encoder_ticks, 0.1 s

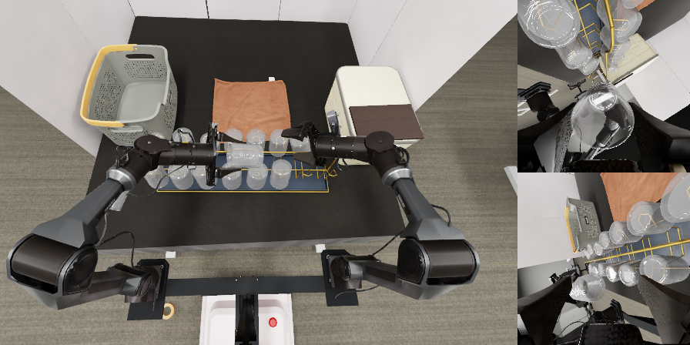R joints 1 83 -59 65 60 -5, 331 -139 279, 35 79 -50, -24 -44 -86, 98. L joints -17 89 -61 -74 54 -43, 301 22 281, 18 -88 -44, 85 -9 53, 67. Camera 0 0 850, 40 -6 -92, -5 -100 4
2059,2996,1380,2785,2731,1990,98,1858,3061,1351,1206,2661,1561,67

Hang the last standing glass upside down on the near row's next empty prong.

2038,3006,1398,2856,2760,2050,98,1834,3096,1311,1072,2638,1630,56
